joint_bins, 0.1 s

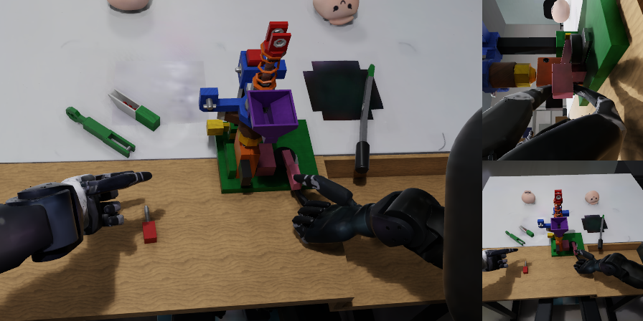R joints -41 -30 56 -10 145 -18 -57, 464 -45 53, 75 66 -4, -2 -4 -100, 21, tips -3 96 168, -4 137 184, -16 93 120, -33 96 122, -55 97 120. L joints -65 74 -81 -31 -129 4 52, 417 216 157, 43 -88 -19, 49 41 -77, 47, tips -1 104 160, -1 174 167, 8 104 106, 27 105 107, 46 109 110. Camera 3 195 849, 53 -16 -83, -9 -99 13

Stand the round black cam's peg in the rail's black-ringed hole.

128 128 128 129 128 128 128 7 128 128 128 128 128 128 128 128 128 128 128 128 128 128 128 128 128 128 128 128 128 128 144 128 128 128 128 128 128 128 128 128 128 128 128 128 128 128
